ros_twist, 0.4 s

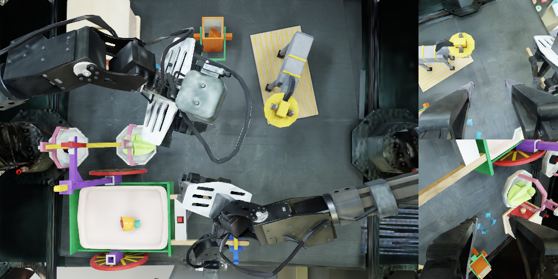R -66 44 201, 22 56 -80, 20 77 60, 37. L 57 1 348, -22 -64 -73, -95 32 0, 37. Camera -3 0 852, 3 1 -100, 0 -100 -1

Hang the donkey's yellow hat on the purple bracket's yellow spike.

right_twist: {linear: {x: 0.000, y: 0.000, z: 0.000}, angular: {x: 0.00, y: 0.00, z: 0.00}}
right_gripper: {position: 0.038}
left_twist: {linear: {x: 0.038, y: -0.113, z: -0.078}, angular: {x: -0.04, y: -0.01, z: -0.05}}
left_gripper: {position: 0.038}
